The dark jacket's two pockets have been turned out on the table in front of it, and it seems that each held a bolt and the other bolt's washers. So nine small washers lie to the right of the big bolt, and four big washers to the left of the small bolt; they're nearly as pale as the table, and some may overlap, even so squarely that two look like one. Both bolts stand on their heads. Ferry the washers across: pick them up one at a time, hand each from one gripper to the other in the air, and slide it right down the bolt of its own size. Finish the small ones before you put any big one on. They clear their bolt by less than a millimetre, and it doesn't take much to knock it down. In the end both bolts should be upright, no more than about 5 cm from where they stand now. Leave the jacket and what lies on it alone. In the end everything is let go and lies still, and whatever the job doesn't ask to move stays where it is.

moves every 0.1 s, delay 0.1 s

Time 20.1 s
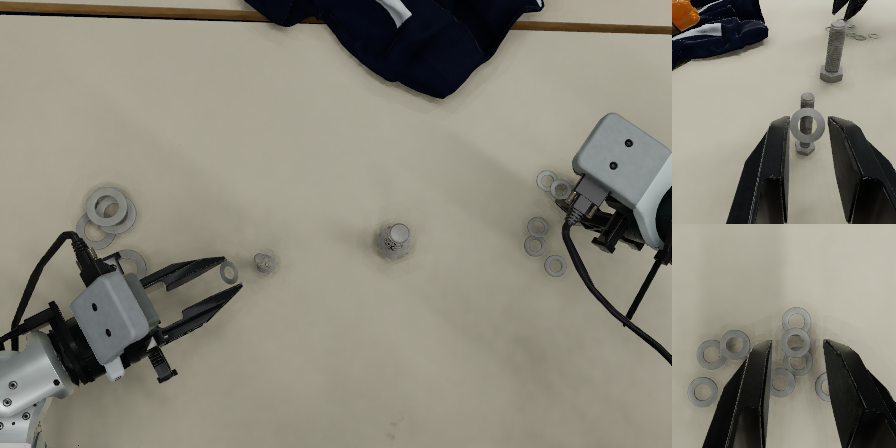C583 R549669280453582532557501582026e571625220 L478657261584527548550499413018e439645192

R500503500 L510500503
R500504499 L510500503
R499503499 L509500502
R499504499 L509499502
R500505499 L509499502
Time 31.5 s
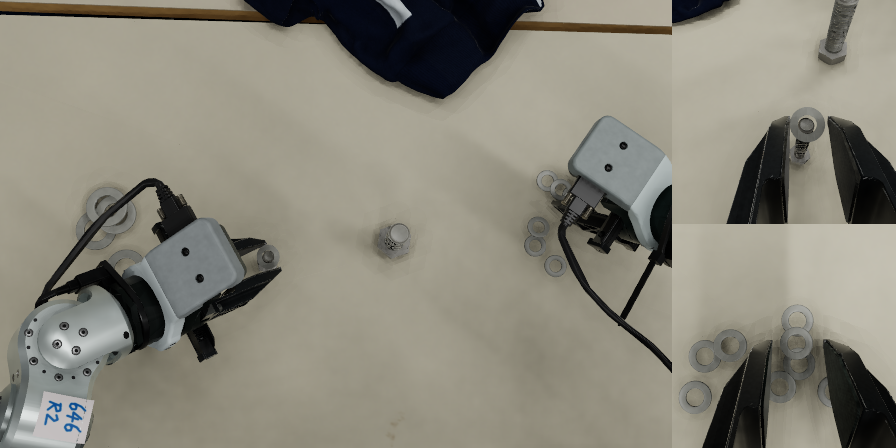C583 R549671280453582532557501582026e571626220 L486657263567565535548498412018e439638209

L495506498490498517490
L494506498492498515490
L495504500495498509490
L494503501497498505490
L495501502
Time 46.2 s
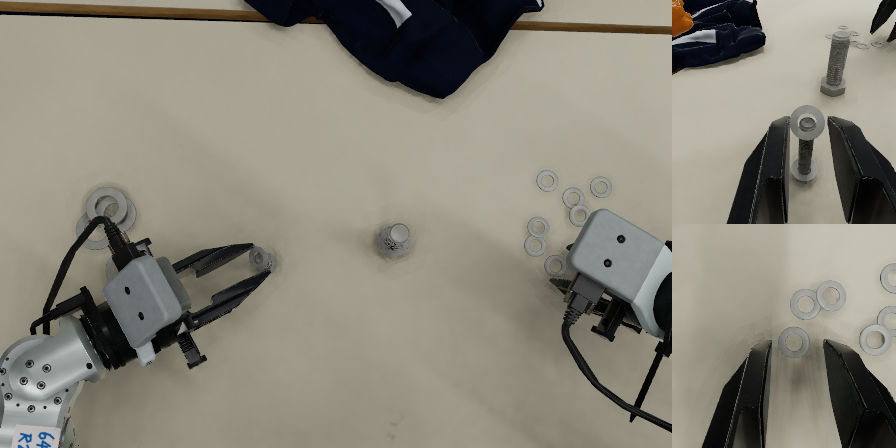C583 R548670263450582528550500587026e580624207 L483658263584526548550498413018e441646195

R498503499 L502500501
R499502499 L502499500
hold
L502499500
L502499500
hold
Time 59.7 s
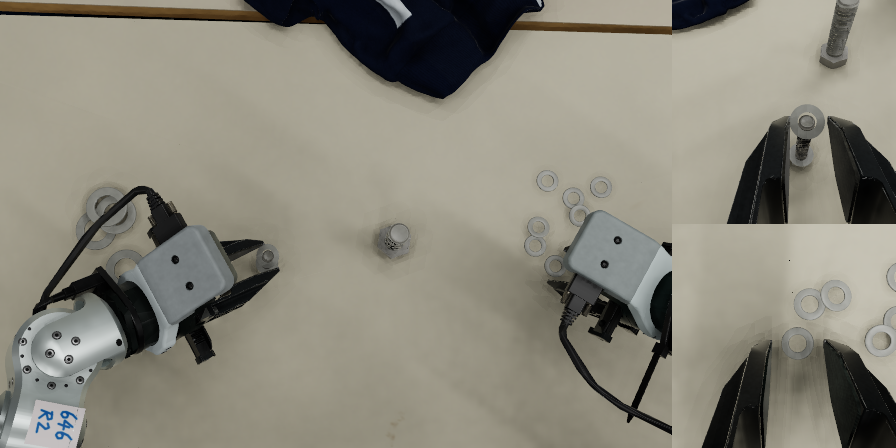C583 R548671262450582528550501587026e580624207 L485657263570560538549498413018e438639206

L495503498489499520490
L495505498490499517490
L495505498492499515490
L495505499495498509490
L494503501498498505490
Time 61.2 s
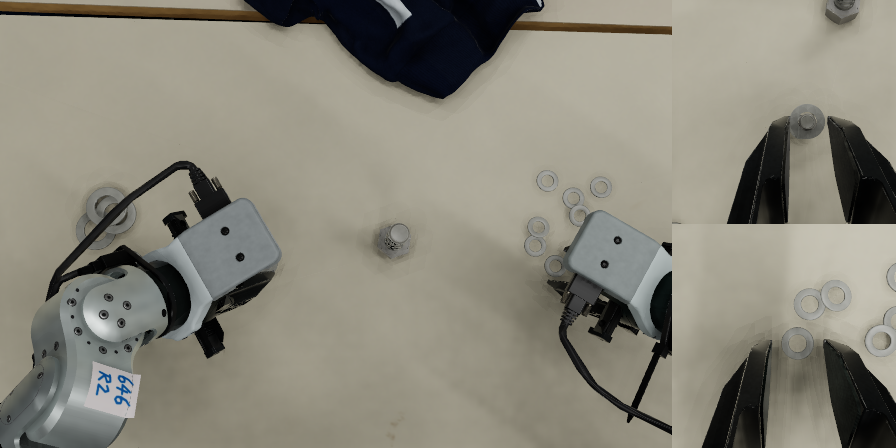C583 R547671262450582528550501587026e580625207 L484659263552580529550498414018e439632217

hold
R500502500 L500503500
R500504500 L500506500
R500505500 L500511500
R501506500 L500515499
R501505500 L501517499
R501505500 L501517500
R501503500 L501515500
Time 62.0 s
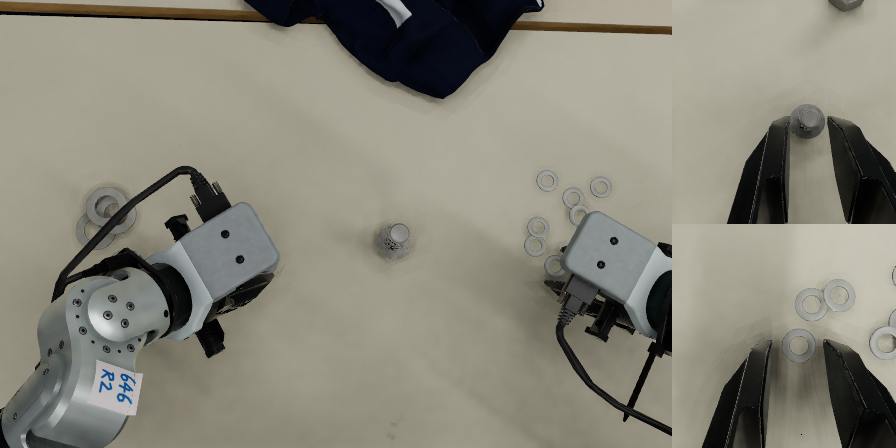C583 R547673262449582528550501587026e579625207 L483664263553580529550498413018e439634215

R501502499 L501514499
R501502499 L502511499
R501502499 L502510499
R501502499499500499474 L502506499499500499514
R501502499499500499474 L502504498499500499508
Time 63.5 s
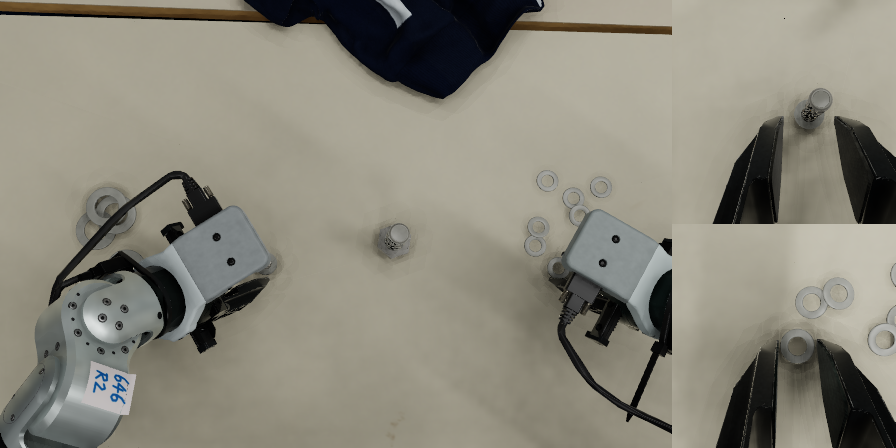C583 R548669262449581528549501587018e580624206 L481665262554579529551496414026e438634213

R489462504514494514490 L495479497488499483500
R485461505516493515490 L496478499487499480510
R483459506518493515490 L497476501488499480510
R481460505517493515490 L499476503488499479505
R480462504516494515490 L501475503488499480500
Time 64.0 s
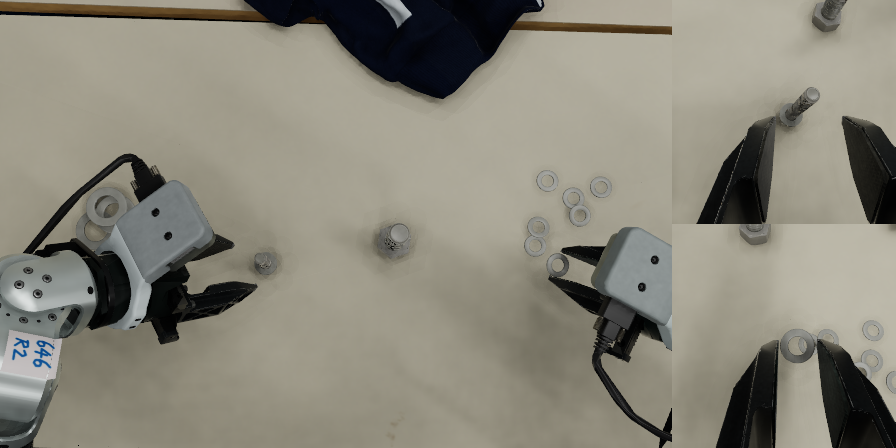C583 R542657262431563535543496590018e582624201 L480657262574565517547467418035e436632214

R477465504516494515490 L503476504487498479500
R477467503516494515490 L506477503487499479500
R475468503516493515490 L508478504486499479500
R475468503516493515490 L508478504487499479500
R473471502515494515490 L510479505486499479500
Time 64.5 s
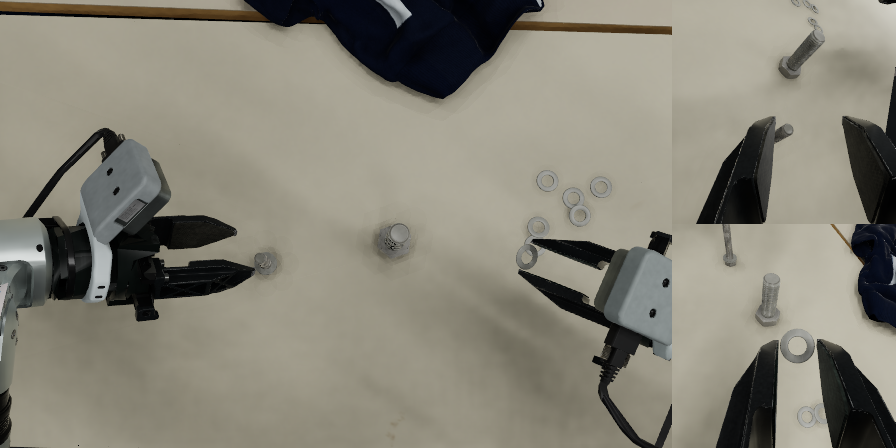C583 R533645262416539539537487592018e580629199 L482648264590543510536441428035e438630218

R473471503516494515490 L510480505486499479500
R472472504516494515490 L512480505487499479500
R471475503515493514490 L512481505487499479500
R471480504514494514490 L513481505487499479500
R470482504514494514490 L514481506487499479500
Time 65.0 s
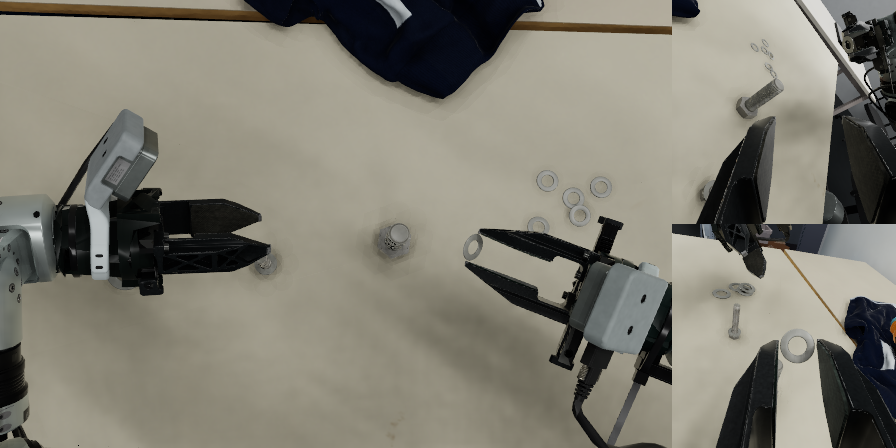C583 R519635264407508535533477592018e572637203 L487641267599512507514419443035e443630223

R469485505514494514490 L516482504487499478500e509498507
R469487506515494513490 L516482504487499479500e508499506
R473491506515494513490 L517483503488499479500
R476495505514493513490 L518483503488499479500
R483498504514493513490 L518484502488499479500
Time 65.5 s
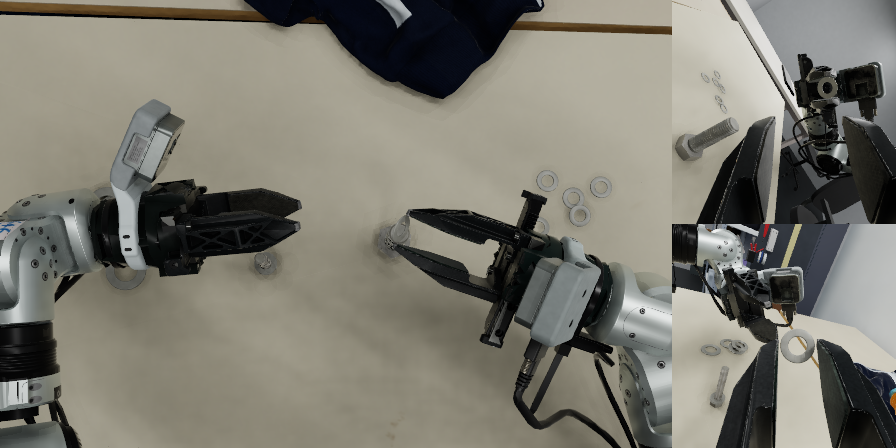C583 R508631266405484528532468589018e563643208 L494636269598486510491410457035e448631225

R488499503514494512490 L517486501488499480500
R492499501511496509490 L512490499492500486500
R496497500509497507490 L509491498494500489500
R498495500507497507490 L509492497495500491500
R498493500507497507490 L511491496496500491500
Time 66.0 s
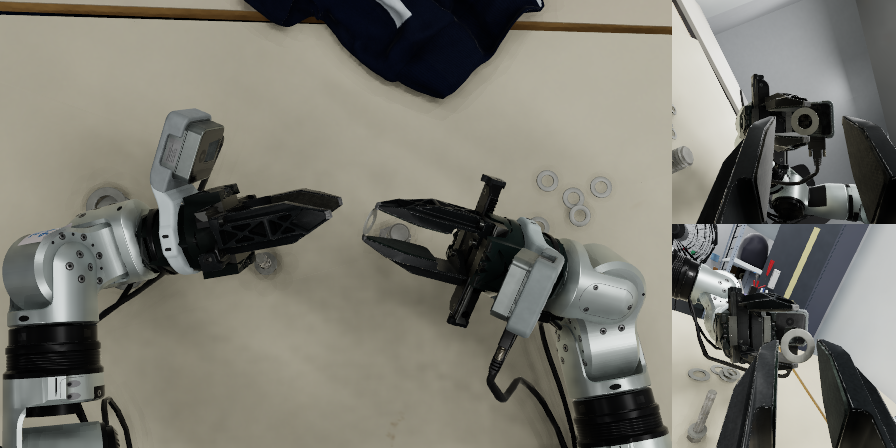C583 R504633267407468519531461587018e553645213 L499634270593468516473409469035e453635224

R498494500505498505490 L508490496499501494500
R498494499504499503490 L507491495500501496500
R498493499503499502490 L507493495
R498492499503499501490 L507493495
R498493499502499501490 L507493495502502498500
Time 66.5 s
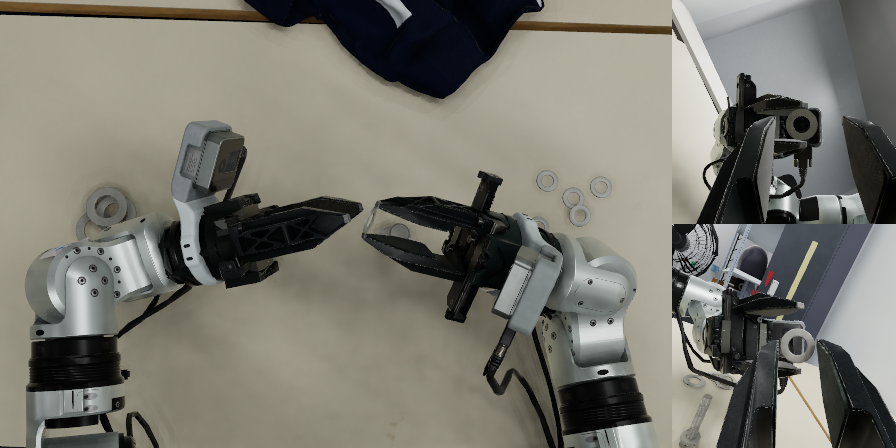C583 R505633267408465517531460586018e551645215 L502632269592464518470409471035e455639222

R498494498 L506494495
R498496499 L505494495
R498498499 L504494496
L504494497
L503495497
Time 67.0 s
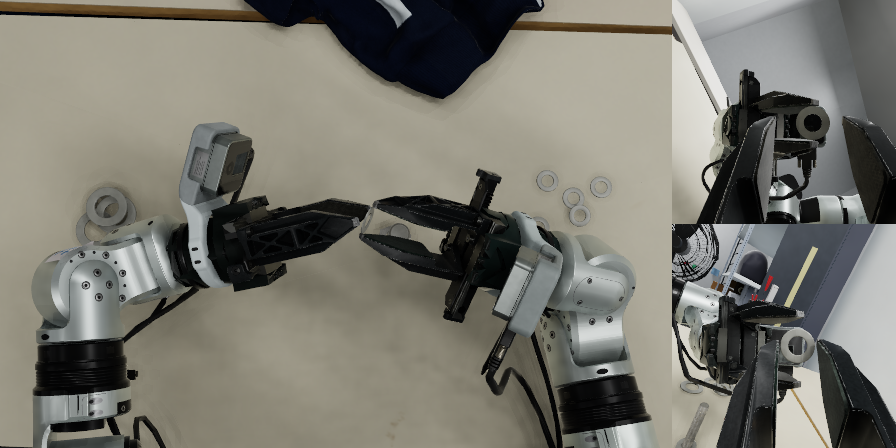C583 R504631267408464516531459586018e551645215 L503632268591464517470410470035e455639222

L503495497
L503495497
L503495497
L502496497
L502498498
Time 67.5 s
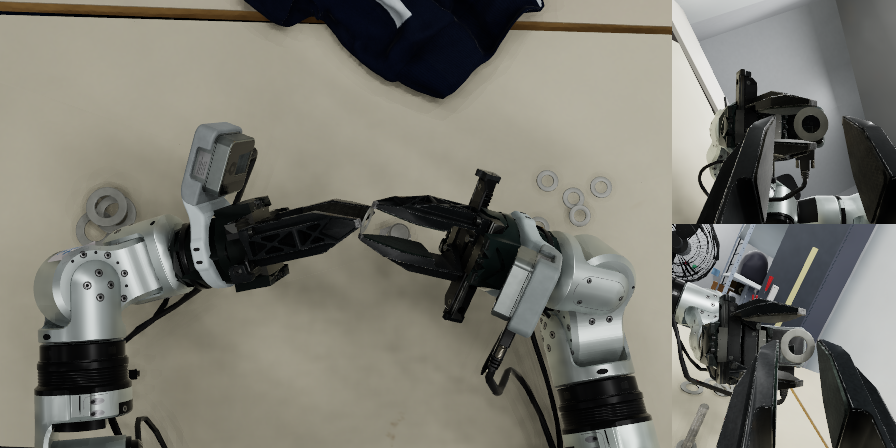C583 R504631267408464516531459586018e551645215 L504631268591462516468410470035e456639222

L501498499
hold
hold
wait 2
L500500500500500500465
L500500500500500500464
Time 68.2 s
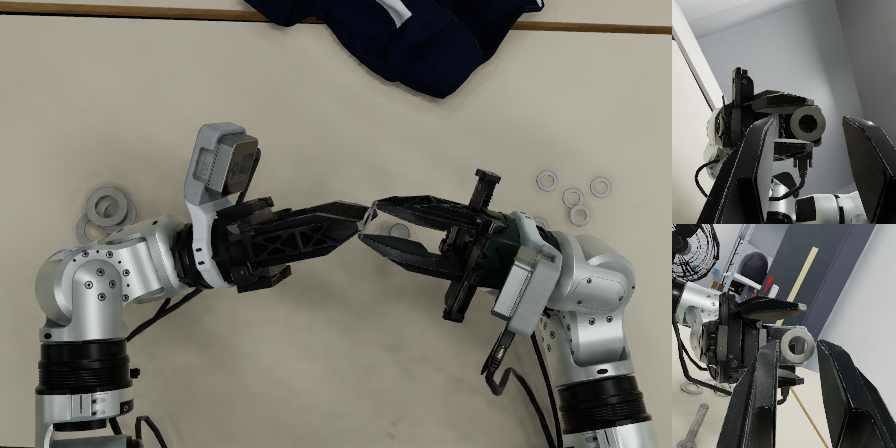C583 R504631267408464516531459586018e551645215 L504631267591462516468410470019e456639222

L500500500500500500479
L500501500500500501482
L500500500500500501482
L500500500500500501482
R501500500500500500514
R502500499500500500508
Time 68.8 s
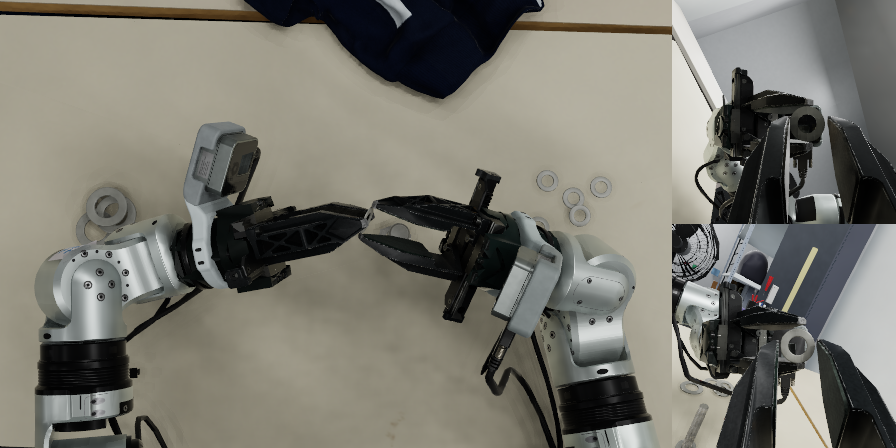C583 R504631267408464516531459586023e553645213 L504631267591463515468410470018e455639222

R508500497497502498505 L496499502503499503490
R514499495494504496500 L491497504506497505490
R523500495490506492500 L483498503511496509490
R528500495487507489500 L478499502514495512490
R532504500485508488500 L475503499516494513490
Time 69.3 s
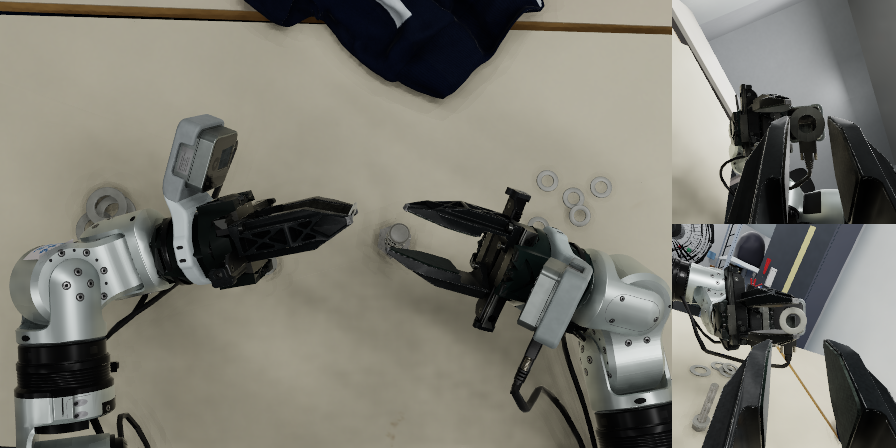C583 R513633265406480527532466588026e561643208 L498629268595472516481412457018e451638221

R534505504485510489500 L475507497516495513490
R533509509485510490500 L476510495517495514490
R534512511485511489500 L475511495517494514490
R533514513485511489500 L478514492517494514490
R533516513484512488500 L478514493517494513490
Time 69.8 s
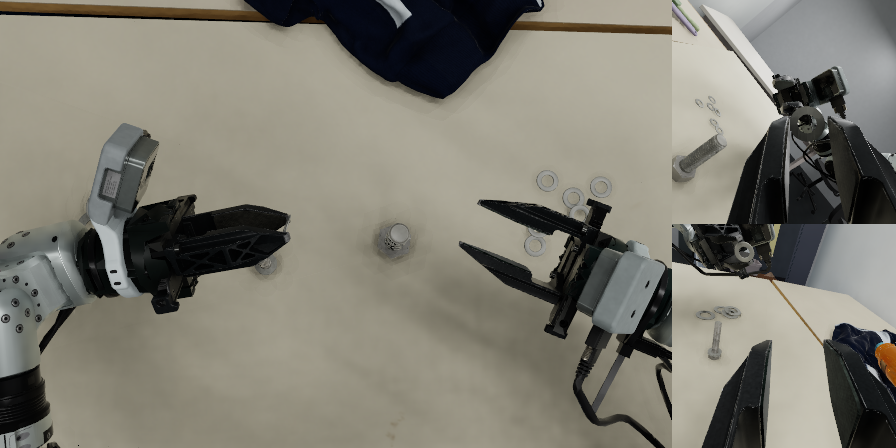C583 R526640269409507541539478590026e572637204 L488634265598489518503422438018e442637215

R532518515485512488500 L478515494518494514490
R531520515485512489500 L479516494518493514490
R530521516485512488500 L480518494518493514490
R529524516484511487500 L481518494518493514490
R527527516483511487500 L482519496519493514490
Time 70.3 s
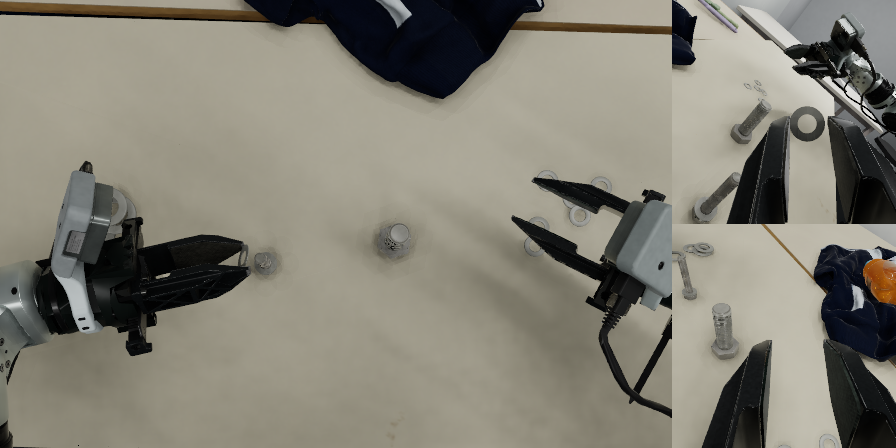C583 R536648275419532548547489587026e576632206 L481641261597503524521439424018e438639206

R527528516484512486500 L484522496519493514490
R525529514485512487500 L487522498518494514490
R522528511486511488500 L490520499516494513490
R518521509490509491500 L492517500513495511490
R514518506490508491500 L494515501512495510490
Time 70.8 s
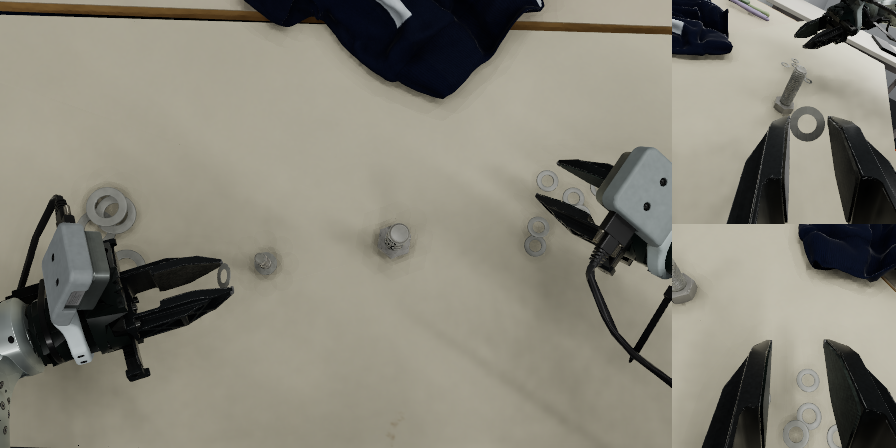C583 R543660280434557549557496582026e575629212 L478650259593514533536462415018e437642198

R511514506491507492500 L495513502511495509490
R509512505492507493500 L496512501509495509490
R508510504493507494500 L497511501507496508490
R507506503496505496500 L497508501505497506490
R505505504495505495500 L497508501507497507490
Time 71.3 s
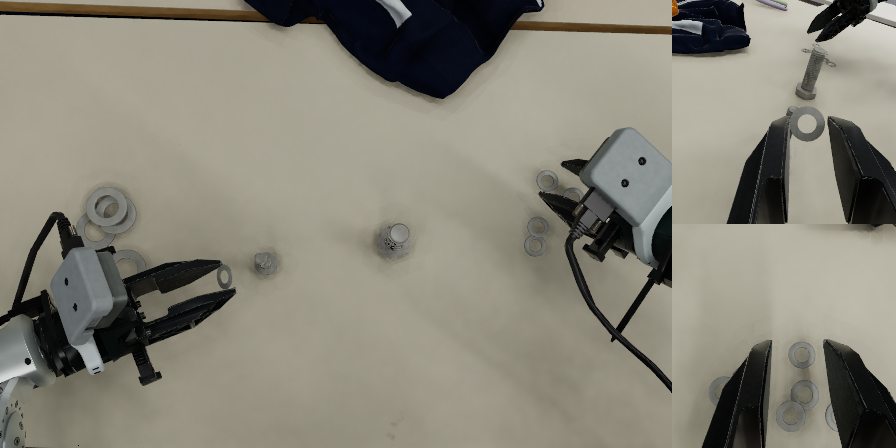C583 R545666281444569545562500578026e573627216 L477654259590520539543477413018e438643195

R505505505493507493500 L497509500509496509490
R505505504491508492500 L498510500510495510490
R506505503490508492500 L498508500510496510490
R504504502490507492500 L498506501510496510490
R505502502494506494500 L497505500507497507490
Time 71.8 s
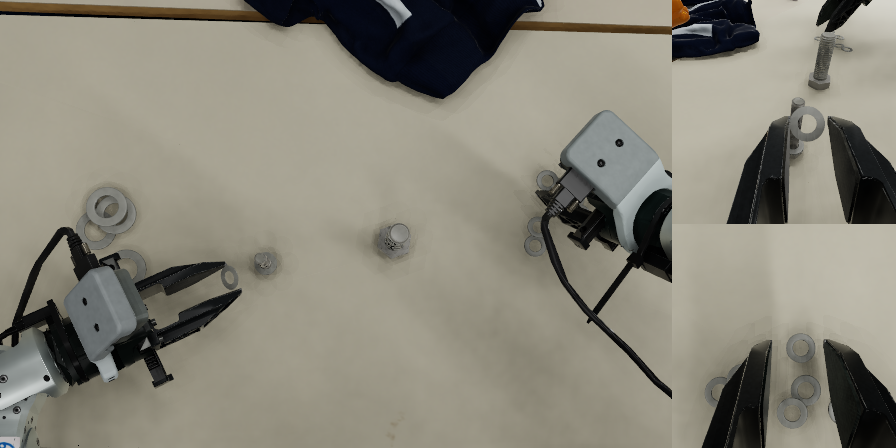C583 R545668282455580540568502574026e571626219 L478656259586525545548494412018e439644192

R506501501498504497500 L497504499504498504490
R505499502 L496504499
R503497503 L496504499
R503497503 L496504499
R503497503 L496505499
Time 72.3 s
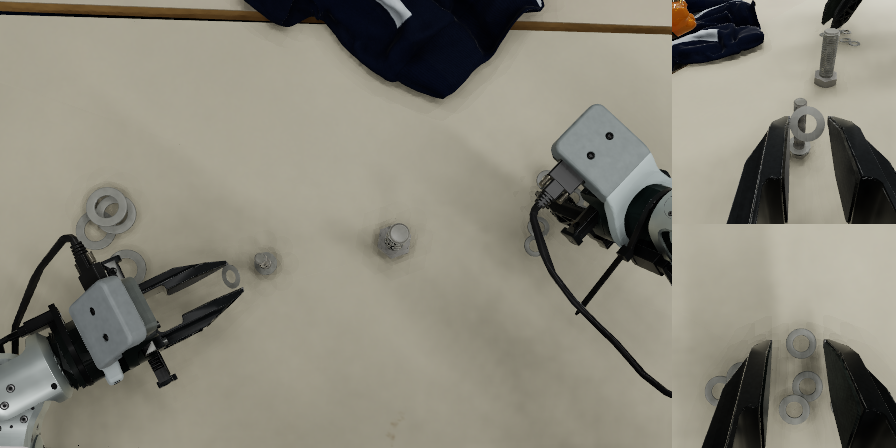C583 R546669281459583538569501572026e570625221 L478657259585526547549498413018e439645191

R503497503 L497503500
R502498502 L497501501
R502499501 L498501501
hold
hold
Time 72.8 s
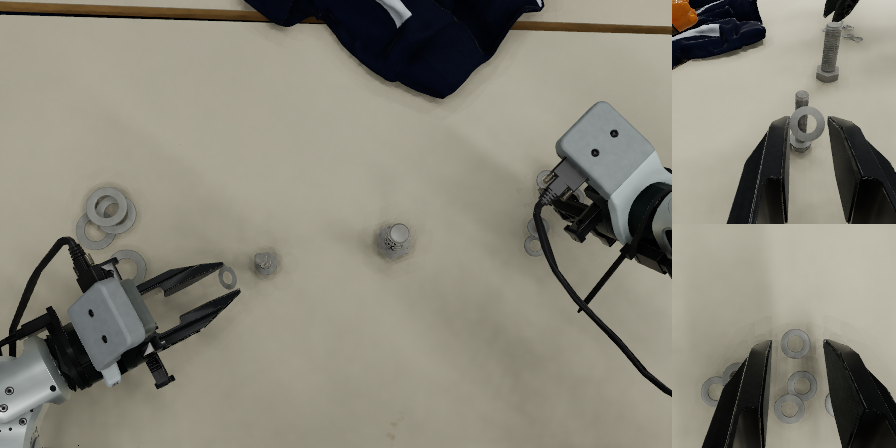C583 R546669282459582540570501571026e570625221 L477657259584526547549499413018e439645191

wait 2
L503500501
R500501500 L505500503
L506500503
R500502500 L507500504
R500503500 L508501504
R499503500 L507500504
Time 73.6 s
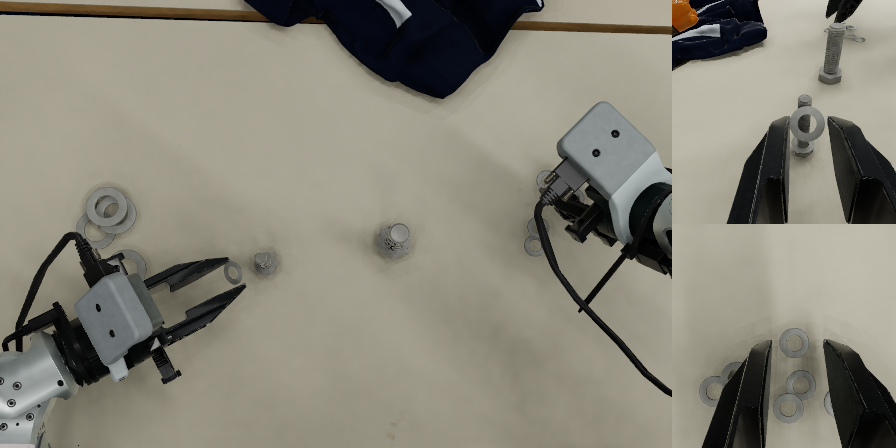C583 R547669282459582540570501571026e570625221 L479657261584526548550499413018e440645192

R498503500 L507501503
R498503500 L508501504
R498503500 L507501503
R498504499 L507500503
R497505499 L507500503
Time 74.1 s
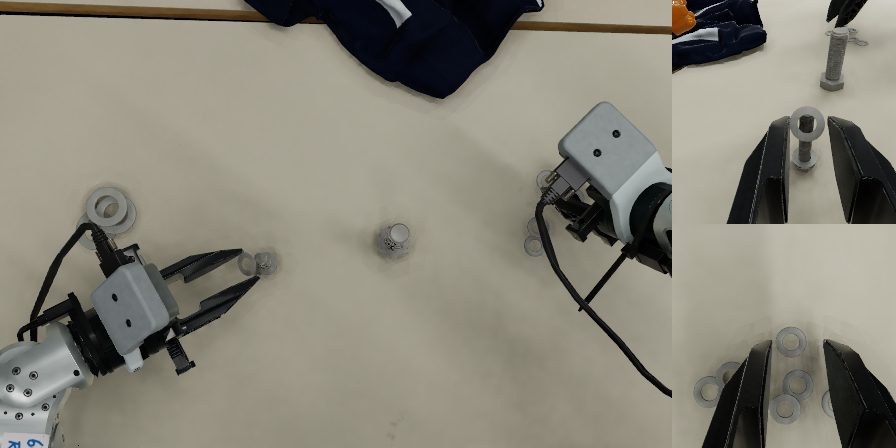C583 R547670282459582540571501571026e570626221 L481657262584526548550499413018e441646193

R498505499 L507500503
R498504500 L506500502
R498504499 L505500502
R498503499 L505500502
R497502499 L504500501
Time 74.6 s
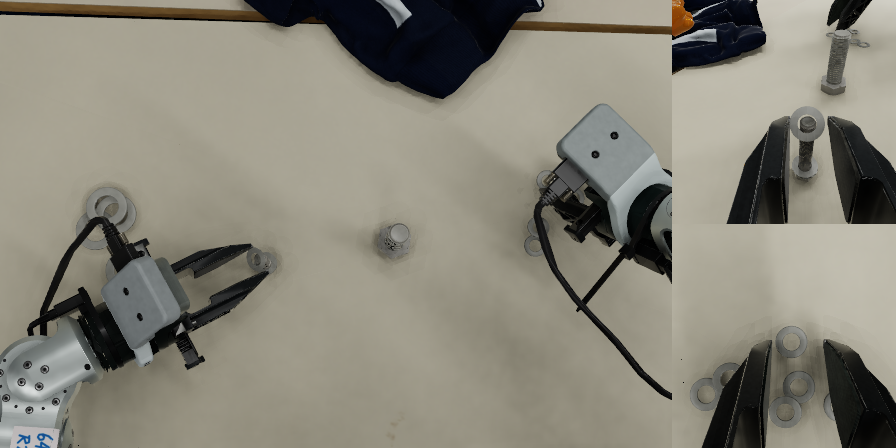C583 R547671282459582540571501571026e570626221 L483657263584526548550499413018e441646194

R497502499 L503500501
R497502499 L502499501
R498502499 L502499500
hold
hold
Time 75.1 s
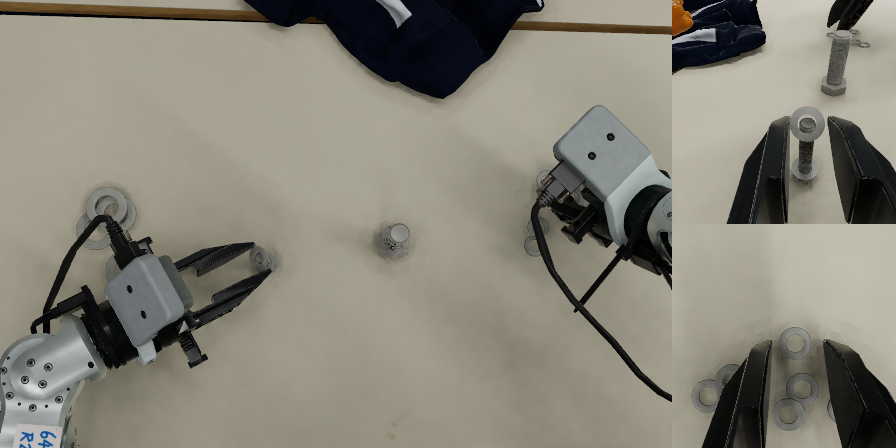C583 R547671282459582540570501571026e570626221 L483658263584527548550498413018e441646195

hold
hold
hold
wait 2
L500501501498500503490
L500502501496500506490
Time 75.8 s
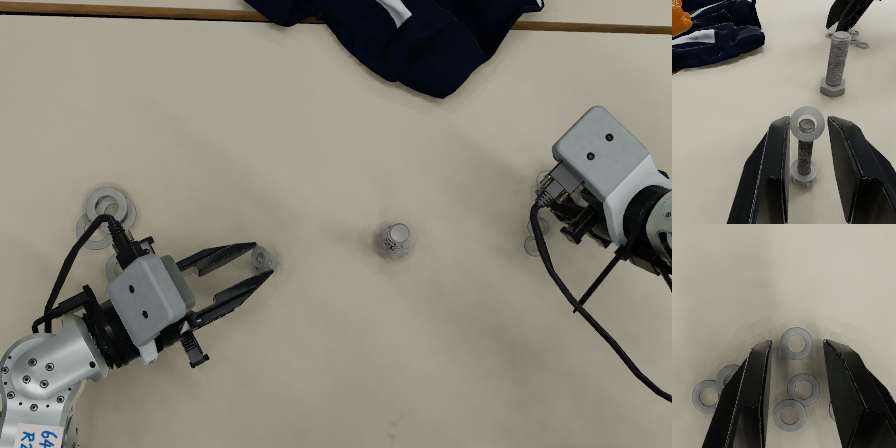C583 R547671282459582540570501571026e570627221 L484657263584528547549498413018e440645196

L500503500493500512490
L499505499491500516490
L499505499490500519490
L498505498489499519490
L497505498489499520490
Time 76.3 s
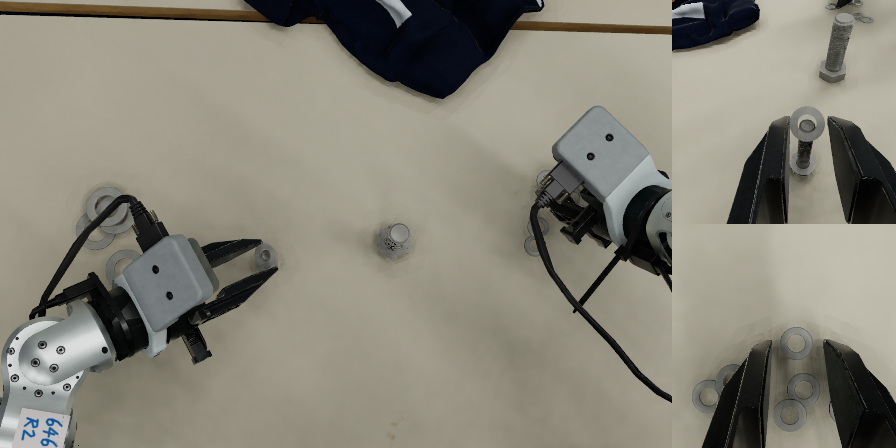C583 R547671282459582540570501571026e570627221 L485657264577549541548498413018e438641203

L496506498488498520490
L495506499488498520490
L494506498488498520490
L493507499490498518490
L493507499491498515490
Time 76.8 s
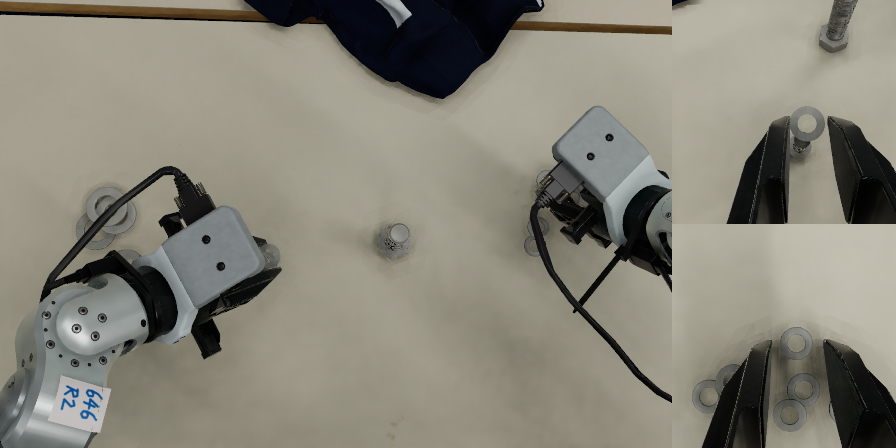C583 R547671282459582540570501571026e570627221 L485657263558575531548498412018e438634214

L493507500495498509490
L493506500496497505490
L493505501498497502490
L500500500500500500490
hold
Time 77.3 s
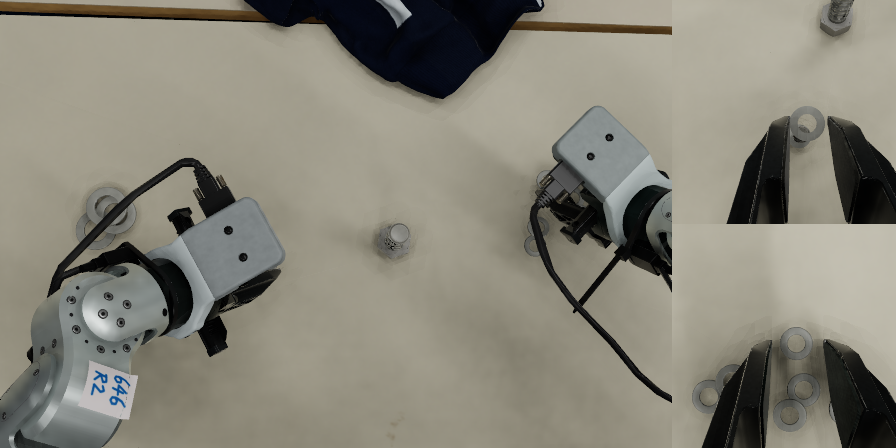C583 R547671282459582540570501571026e570627221 L485657263555579529548499412018e439631218

hold
L498501501
L498501501
L497501501
L498501501
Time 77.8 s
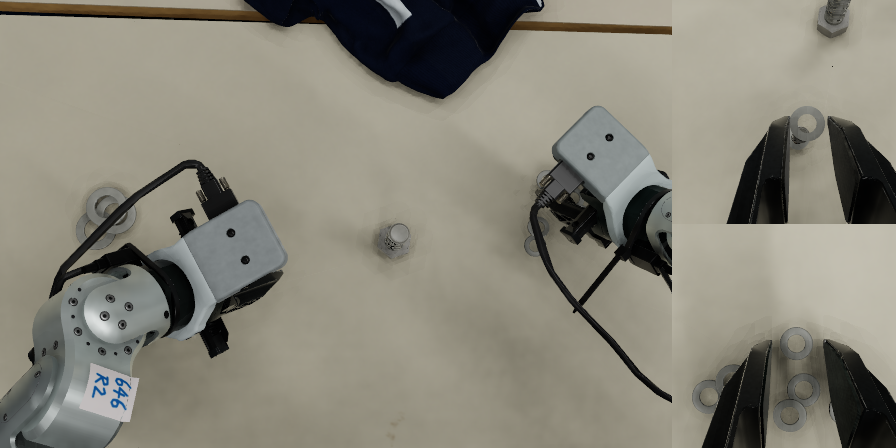C583 R547671282459582540570501571026e570627221 L486657263555578529547499412018e439631218

L498501501
L498501501
hold
hold
hold
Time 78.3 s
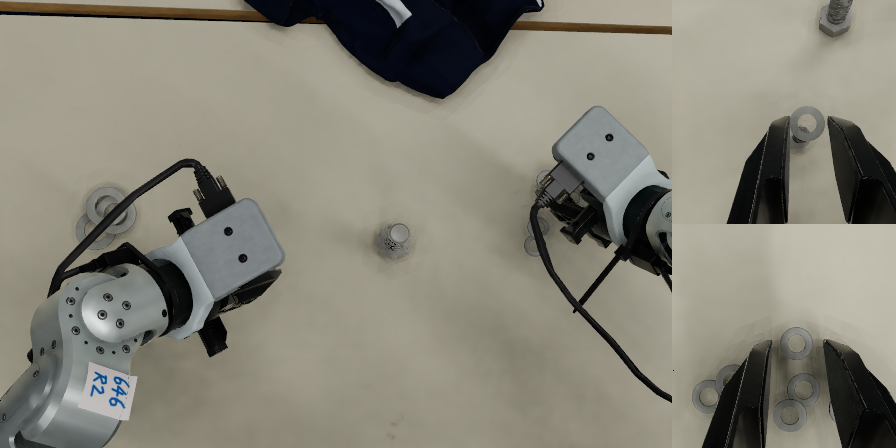C583 R547671282459582540570501571026e570627221 L485657263555578529548499412018e439631218

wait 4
L500499500
L500497500
L500496500
L500494500
L501492500
L502490500
L501488500503501496490
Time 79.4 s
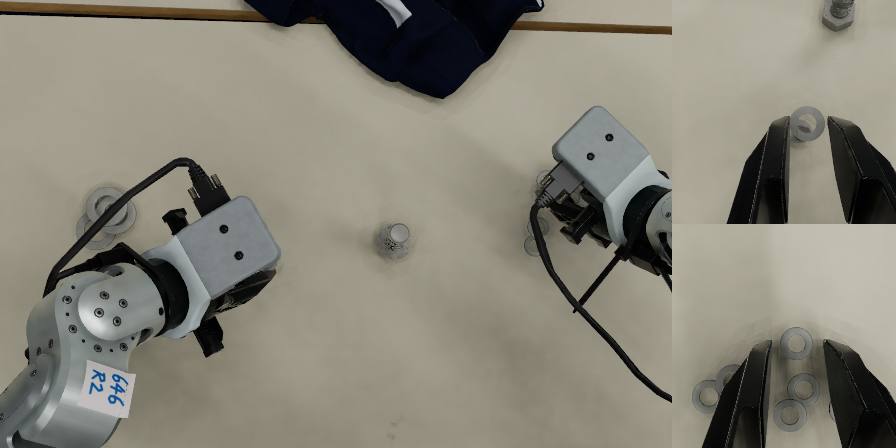C583 R547671282459582540570501571026e570627221 L484657263553580528549498413018e438631217

L500486500505501492490
L495487497508501487490
L492487496511502483490
L490489496513501481490
L492486500515502482490
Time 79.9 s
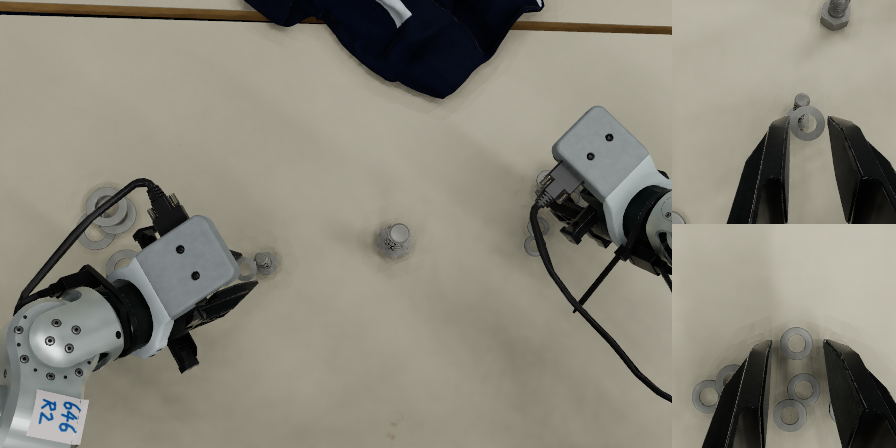C583 R547671282459582540570501571026e570627221 L479657260564568535551495414018e435635208

L495485502513502486490
L498489502511502487490
L500494501509501487490
L500496500509501487490
L500494502508501491490
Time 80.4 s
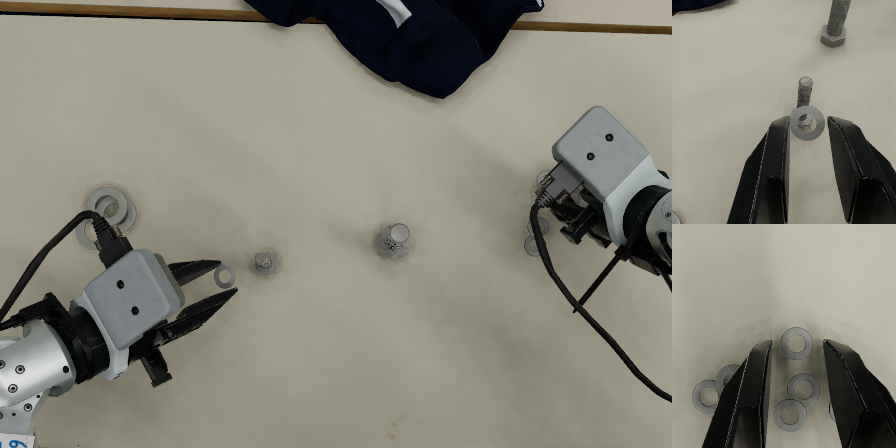C583 R547671282459582540570501571026e570627221 L477657259575551543551496414018e435640196

L501496501509501488490
L501498501510501485490
L502499500510501484490
L501496502510501487490
L502495501507501492490
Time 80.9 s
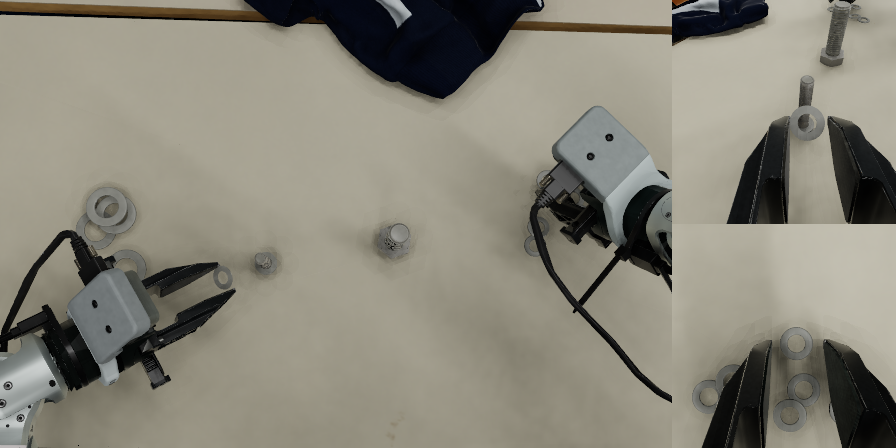C583 R547671282459582540570501571026e570627221 L476658259582532547551496414018e438644191

L502494501505501496490
L503494500503501498490
L503494499502501498490
L504494499502501498490
L504494499502501498490
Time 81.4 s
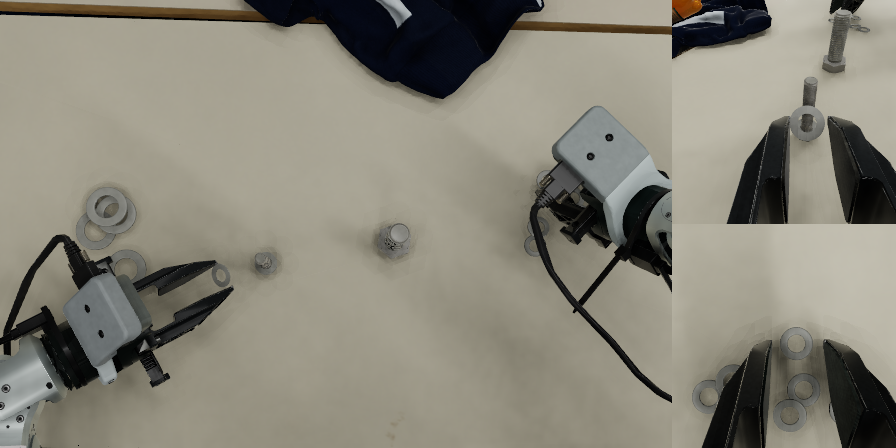C583 R547671282459582540570501571026e570627221 L476659259583529548551497414018e440645191

L504494499
L503496499
L501498500
hold
hold
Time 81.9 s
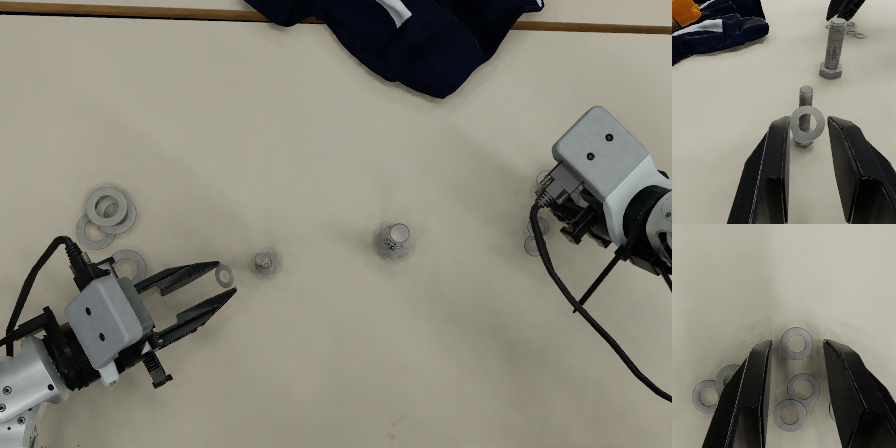C583 R547671282459582540570501571026e570627221 L477657259583527548550498414018e440645191

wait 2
L503500501
L506500502
L508500503
L509500503
L508501503
L508502502
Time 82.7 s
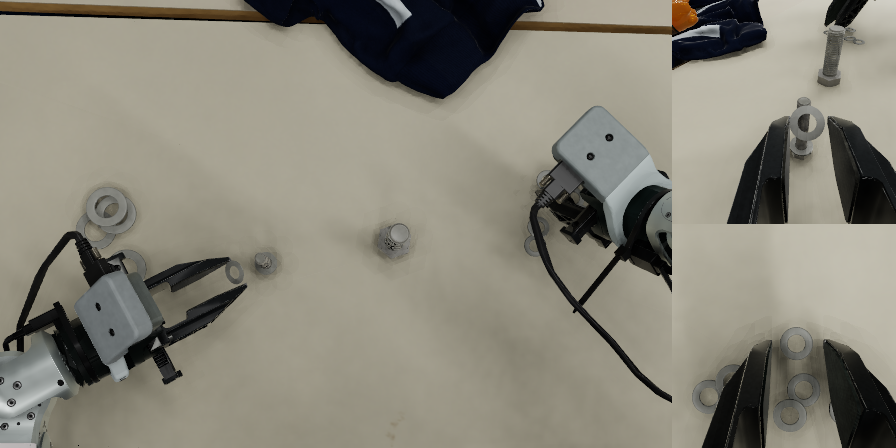C583 R547671282459582540570501571026e570627221 L479657260584526548550497413018e441646192

L508502503
L508502504
L507501503
L506502503
L506502503
